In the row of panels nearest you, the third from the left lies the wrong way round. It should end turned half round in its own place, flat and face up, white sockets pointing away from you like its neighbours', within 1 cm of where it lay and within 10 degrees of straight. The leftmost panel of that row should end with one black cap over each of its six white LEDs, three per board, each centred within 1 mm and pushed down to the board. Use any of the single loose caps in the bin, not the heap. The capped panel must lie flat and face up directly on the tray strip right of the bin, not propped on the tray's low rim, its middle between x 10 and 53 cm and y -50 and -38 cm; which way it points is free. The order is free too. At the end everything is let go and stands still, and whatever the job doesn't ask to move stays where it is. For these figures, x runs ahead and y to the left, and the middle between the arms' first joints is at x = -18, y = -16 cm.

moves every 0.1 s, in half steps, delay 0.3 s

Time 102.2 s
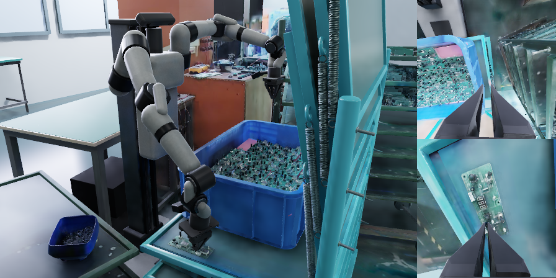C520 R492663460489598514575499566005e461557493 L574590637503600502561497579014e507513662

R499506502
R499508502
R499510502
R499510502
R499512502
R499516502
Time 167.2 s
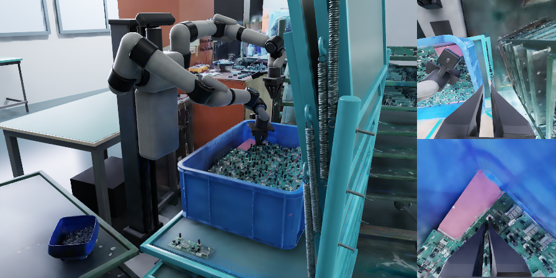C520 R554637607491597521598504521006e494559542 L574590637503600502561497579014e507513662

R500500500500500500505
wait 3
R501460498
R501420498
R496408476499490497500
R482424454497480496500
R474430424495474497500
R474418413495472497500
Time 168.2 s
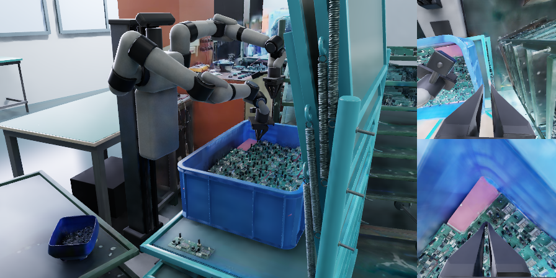C520 R554627608492597522597503523006e493555538 L574590637503600502561497579014e507513662

R471406416495470496500
R469406419495468496500
R483446448496482498500
R498484475
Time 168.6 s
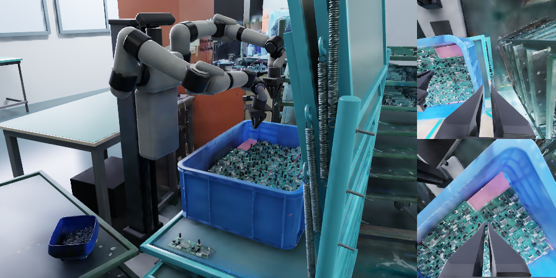C520 R548611596490598519591501541006e490546524 L574590637503600502561497579014e507513662

R494500499e499486502
R495500502e499486502
hold
hold
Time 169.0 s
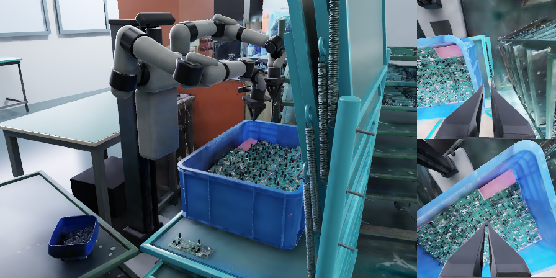C520 R545602588490598517586500551006e485539516 L574590637503600502561497579014e507513662

hold
hold
hold
hold
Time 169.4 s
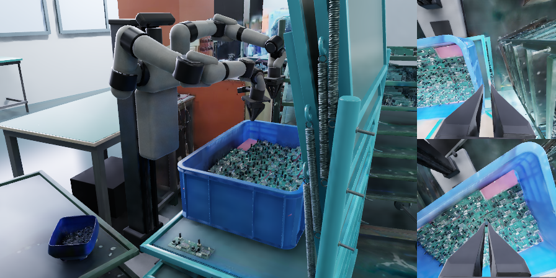C520 R545602588489598516586501551006e485539516 L574590637503600502561497579014e507513662

hold
R501502494e497498496
R505508476498498499500e492496489
R509516447495498496500e483494479
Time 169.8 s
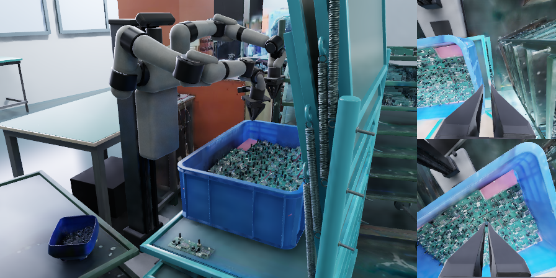C520 R545602588489598516586501551006e485538516 L574590637503600502561497579014e507513662

R514524414494500495500e474490466
R514526390492500494500e467486458
R513528369492498494500e459482455
R504526350491496496500e452478451
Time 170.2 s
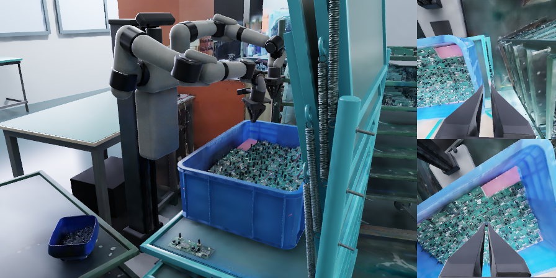C520 R545603583490598515584500554006e483537514 L574590637503600502561497579014e507513662

R492524333489496495500e444474450
R480518325489496495500e435470450
R462512321492496498500e429468454
R446502318494498499500e421466456
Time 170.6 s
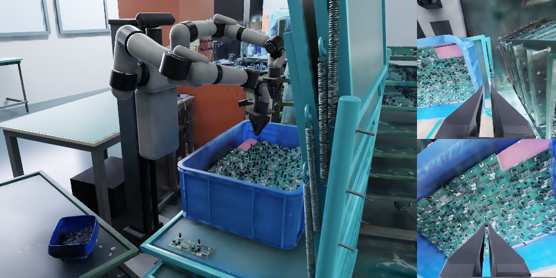C520 R546609558493599511582500558006e475534505 L574590637503600502561497579014e507513662

R429496321496498500500e417466461
R414490330e414466466
R401484343499500502500e414466475
R393478361501500503500e415468482
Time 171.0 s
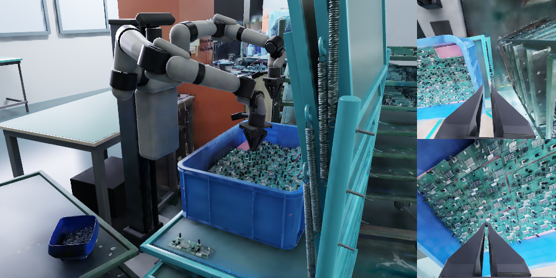C520 R537611524493600507578501562006e461527497 L574590637503600502561497579014e507513662

R391474378503500504500e419472489
R389474397503500504500e424476493
R394476415503502504500e430478498
R403478435505502503500e440482501
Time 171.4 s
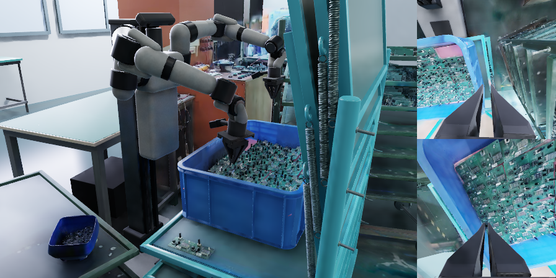C520 R517608496491599509577501564006e445521492 L574590637503600502561497579014e507513662

R420480449505502503500e450486503
R439484465e463490503
R463492480e477494502
R485496491e490498502
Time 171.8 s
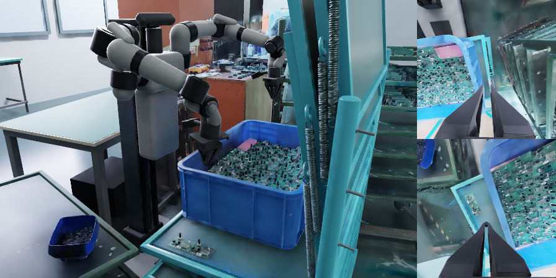C520 R497604481489599513576500565006e432517491 L574590637503600502561497579014e507513662

R495500496
hold
hold
R496502498
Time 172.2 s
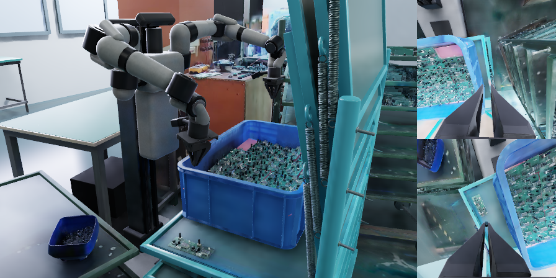C520 R491602477489598514577500563006e428516492 L574590637503600502561497579014e507513662

R496502498
hold
hold
R500512496502502501500e504506497
R502546486e518520491
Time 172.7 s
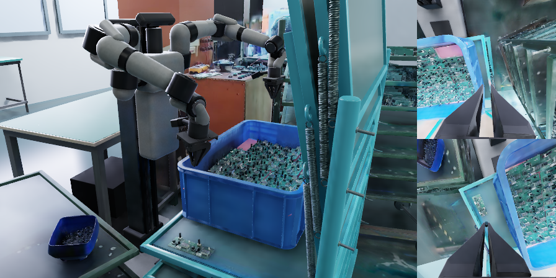C520 R491602477489598513577500563006e428516492 L574590637503600502561497579014e507513662

R503590475500504500500e534542483
R501630474e548562478
R496654476501502503500e556578480
R488664483500498504500e557588482
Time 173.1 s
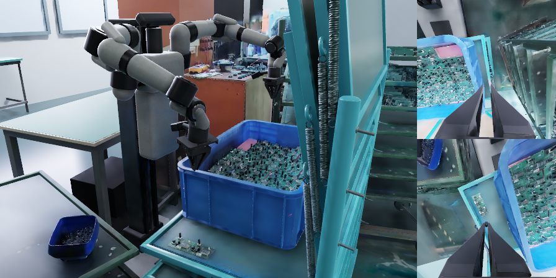C520 R491607475490599513578500563006e430519491 L574590637503600502561497579014e507513662

R484660497501494503500e552590489
R485640508504494500500e542582495
R485612513504494500500e531568499
R489570510e519544502
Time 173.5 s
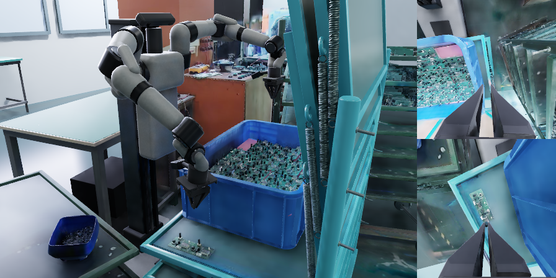C520 R490636469489599512577501563006e440532487 L574590637503600502561497579014e507513662

R499530506e508518502
R503508499
R502502496
R504500495
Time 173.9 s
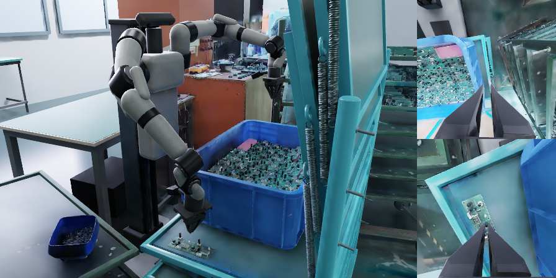C520 R487655471488598514575499566006e445544487 L574590637503600502561497579014e507513662

R504502495
R502500496
R504500497
hold
hold
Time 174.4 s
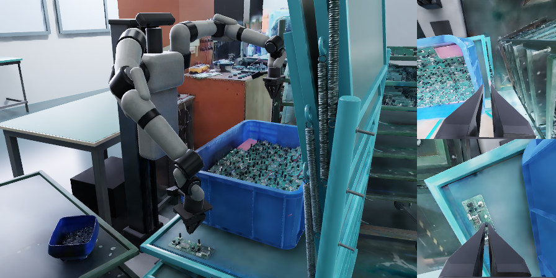C520 R487655470488598514575500566006e445544487 L574590637503600502561497579014e507513662

hold
hold
R500504500
R499508502
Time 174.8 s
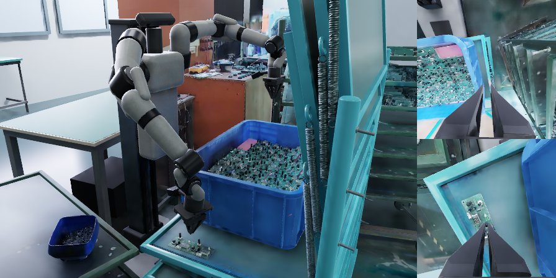C520 R487655470489598514575500566006e446544487 L574590637503600502561497579014e507513662

R499510502
R497510501
R498510499
R500510500
R501508503
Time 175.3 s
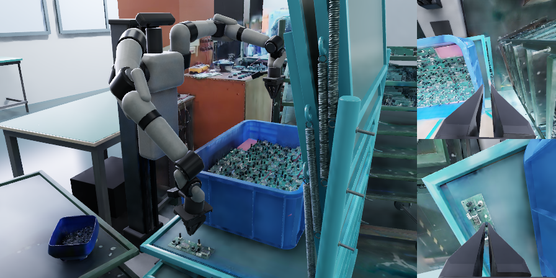C520 R487657470488598513575500566006e446545487 L574590637503600502561497579014e507513662

R501508503
R502508501
R502510501
R501508503
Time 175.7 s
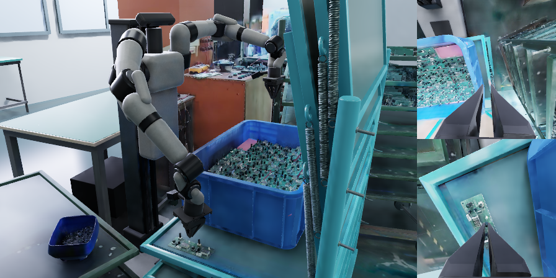C520 R487658470488598513575500566006e446547487 L574590637503600502561497579014e507513662

R501504503
hold
hold
hold
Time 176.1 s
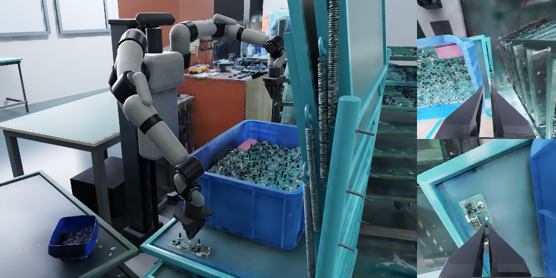C520 R487660470488598513575500566006e447548487 L574590637503600502561497579014e507513662

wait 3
R499504502
R498508504
R498510504
R496510503
R497506501
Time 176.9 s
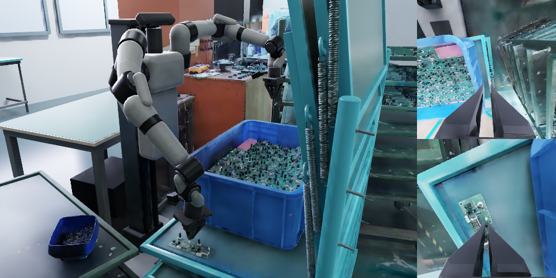C520 R487660470489598514575500566006e447548487 L574590637503600502561497579014e507513662

R500504500
hold
R501502498
R501504498
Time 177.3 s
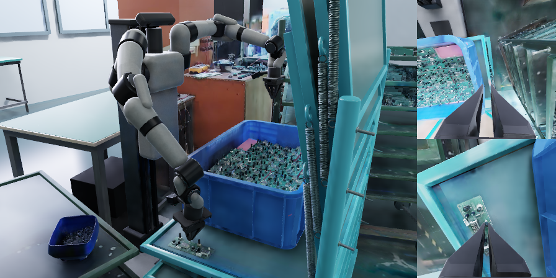C520 R486662471488598514575500566006e447549487 L574590637503600502561497579014e507513662

R501504498
R501504503
R501502503
R500502500
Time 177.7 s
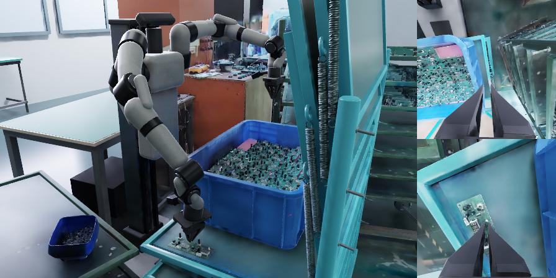C520 R487662470489598513575500566006e447549487 L574590637503600502561497579014e507513662

R500504500
R499504502
R499506502
R500506500
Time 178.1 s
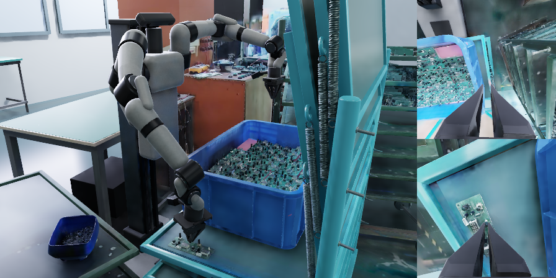C520 R487663470489598513575500566006e448550488 L574590637503600502561497579014e507513662

R500504500
hold
hold
hold
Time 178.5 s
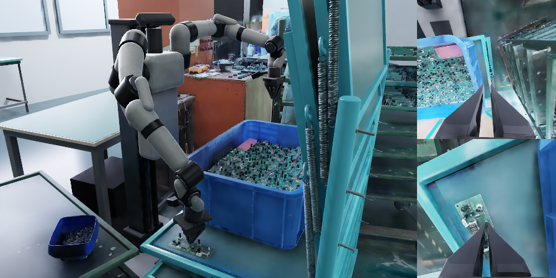C520 R487664470489598514575500566006e448551488 L574590637503600502561497579014e507513662

R499502502
R500504500
R499506502
R499506502
R499506502
R499508502
R499510502
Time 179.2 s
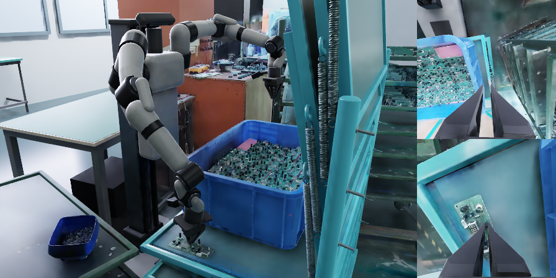C520 R487664470489598514575500566006e448551488 L574590637503600502561497579014e507513662

R499512502
R499514502
R500500500
hold
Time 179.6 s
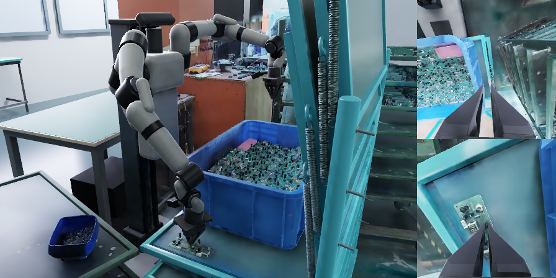C520 R487665470489598514575499566006e449552488 L574590637503600502561497579014e507513662

hold
R500500496
R500500496500500500514
R500500496500500500505
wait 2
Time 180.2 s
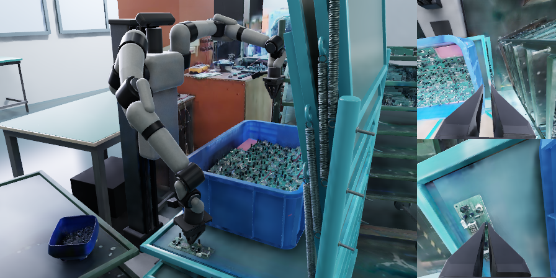C520 R487665470489598514575499566007e449552488 L574590637503600502561497579014e507513662

hold
hold
hold
R498494499
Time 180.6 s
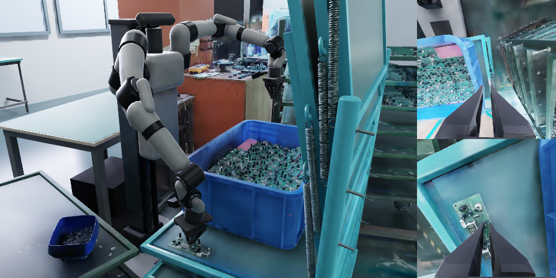C520 R487665470489598514575499566010e449551488 L574590637503600502561497579014e507513662

R498484499
R500454500
R497426496
R503398493
R502386492
R503376495
R502372496
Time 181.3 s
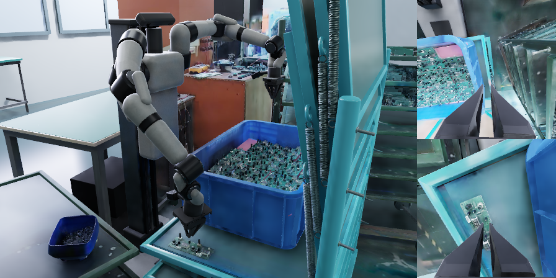C520 R487656470488598515575499566010e446545487 L574590637503600502561497579014e507513662

R510376516496496498500
R518382533496494498500
R528392553498490499500
R535398563498486499500
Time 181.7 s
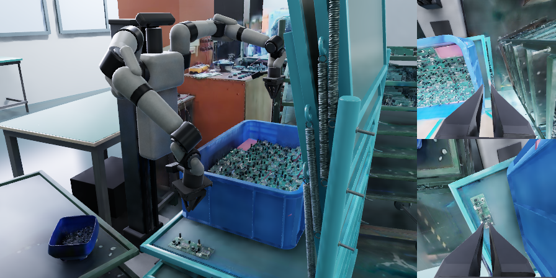C520 R487632471488598514575499566010e439529488 L574590637503600502561497579014e507513662

R534402569498484499500
R536402570496486498500
R522440543498490499500
R507478514
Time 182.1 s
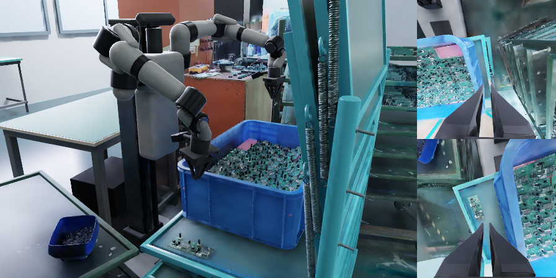C520 R493612481488598512571500571010e435517493 L574590637503600502561497579014e507513662

R495502502
R494502499
R494502499
R496502500
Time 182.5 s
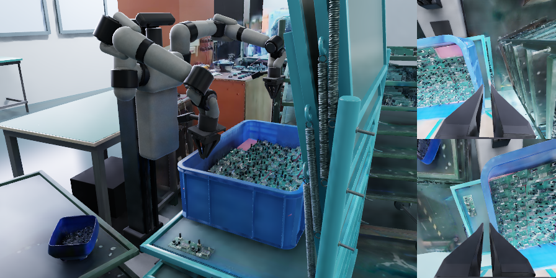C520 R497601489489599511566499575010e435510496 L574590637503600502561497579014e507513662

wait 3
R506506505e504502500
R527522522496498500500e523510498
R556544546493496501500e546522495
R582562580495492502500e571536495
R597572614496490500500e587548499
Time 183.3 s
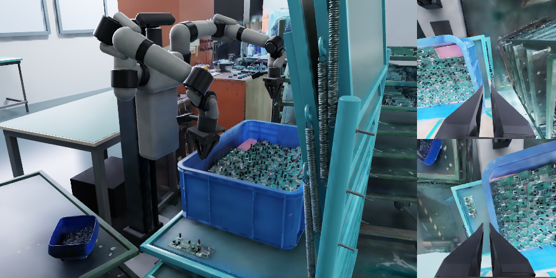C520 R497603489488599511566500575010e437511496 L574590637503600502561497579014e507513662

R597578642498490499500e593558504
R590574666501492498500e596566512
R581564681503494499500e592570521
R565548687507494499500e585570526
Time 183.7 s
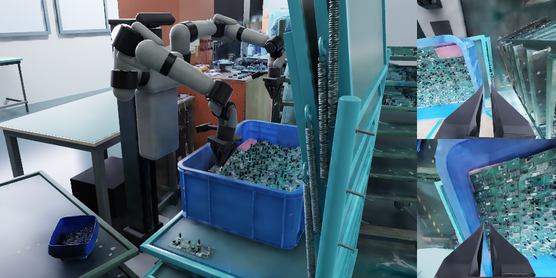C520 R513615504486599504564505576010e449519496 L574590637503600502561497579014e507513662

R550532680510496498500e571564531
R533518657510498498500e556554531
R522504623507500499500e541540526
R512498578e525524518
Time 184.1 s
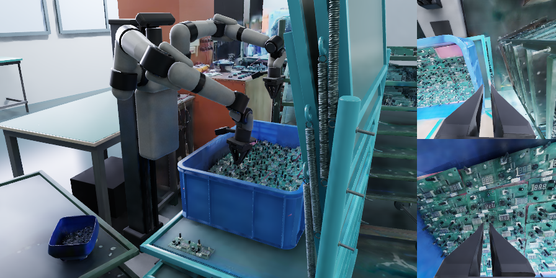C520 R527628538487599505562504578010e466531499 L574590637503600502561497579014e507513662

R508496535e510510507
R507496510
R506494505
R507494503
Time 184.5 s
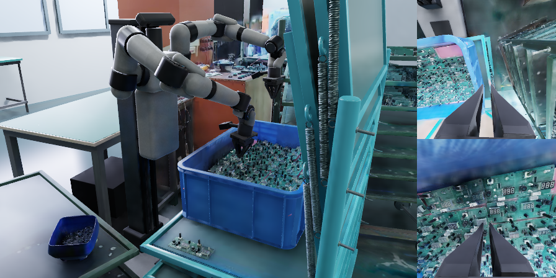C520 R530630558486599509561502579010e474539504 L574590637503600502561497579014e507513662

R507494503
R507494503
R503496504
R501498503
hold
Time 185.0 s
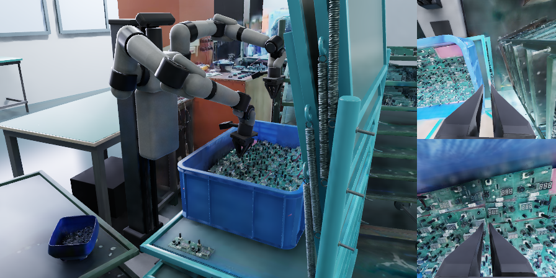C520 R531630559486599509562501579010e474539504 L574590637503600502561497579014e507513662

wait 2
R502502501500492500500
R501506503500484500500
R498510504500478500500
R499510502500478500500
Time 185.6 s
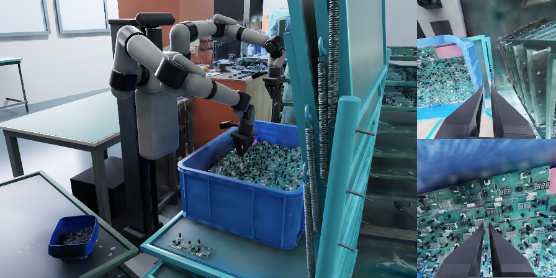C520 R531629559487599509561501579010e475539504 L574590637503600502561497579014e507513662

R501510503499476502500
R501506503499480502500
R501508503500490500500
R500510500
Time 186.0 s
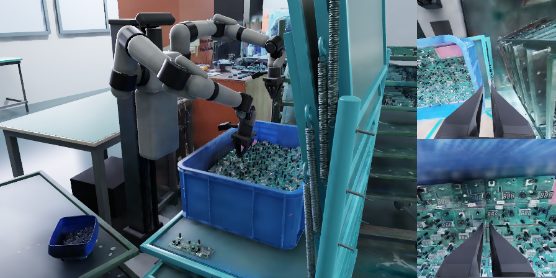C520 R531631560486599507549501587010e476541506 L574590637503600502561497579014e507513662

R501512498
R500510500
R497508501
R497504501
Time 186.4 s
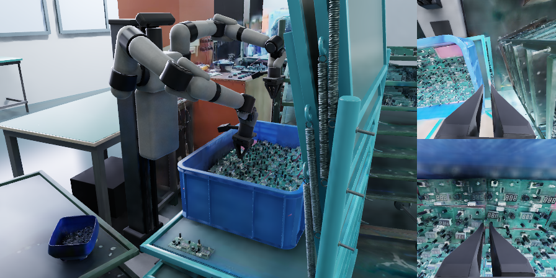C520 R531632560485599506544502590010e477542507 L574590637503600502561497579014e507513662

hold
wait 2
R500506500
R499510497
R498512499502500501500
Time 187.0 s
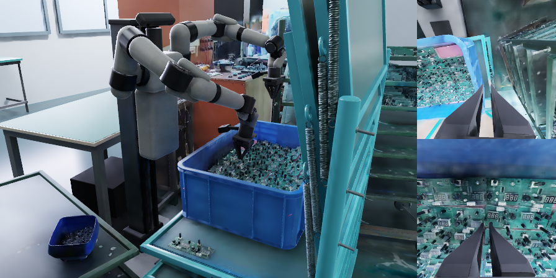C520 R531633560485599506544501590010e478543507 L574590637503600502561497579014e507513662

R498512499
R498510499
R498510499
R497510501
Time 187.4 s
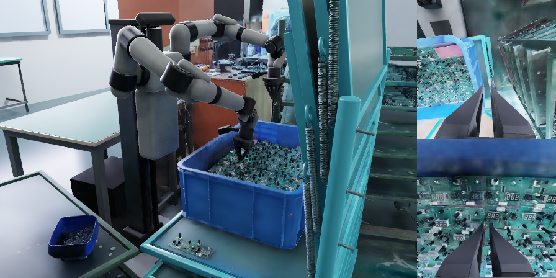C520 R532634560485599506544501590010e478543507 L574590637503600502561497579014e507513662

R496512500
R497510501
R497508501
R496504503
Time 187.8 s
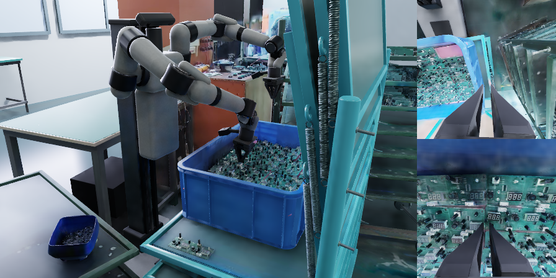C520 R532636559485599507544501590010e478545507 L574590637503600502561497579014e507513662

R497502501
hold
hold
hold
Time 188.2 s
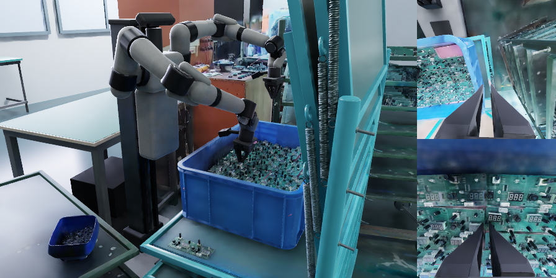C520 R531637560485599507544501590010e478545507 L574590637503600502561497579014e507513662

R500502500501500503495
R500502500501500503495
R500500500500500500495
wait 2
R500500500500500500505
hold
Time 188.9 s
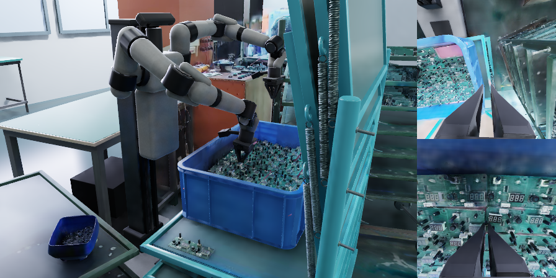C520 R531637560485599507543501590005e478545507 L574590637503600502561497579014e507513662

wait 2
R500460500
R500420500
R507432494
R511470490
R497500492
R496500494
R497500496
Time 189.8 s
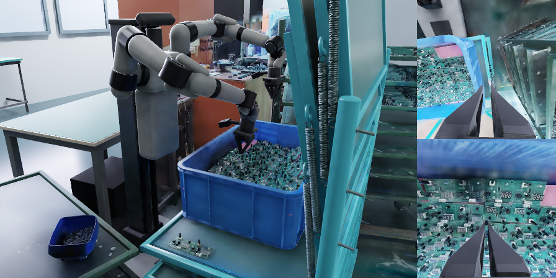C520 R532627560485599508543499590005e477540506 L574590637503600502561497579014e507513662

hold
hold
hold
R500498480499502502500e495494496
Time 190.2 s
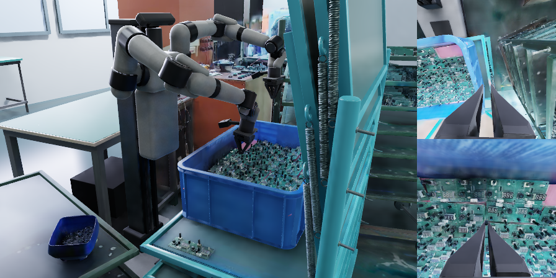C520 R532627560485599507543500590005e477539506 L574590637503600502561497579014e507513662

R499496422496506503500e480482482
R495486345494514504500e456466466
R486470275494524504500e433450453
R466446248497528501500e418440453
R443422250499530497500e407434459
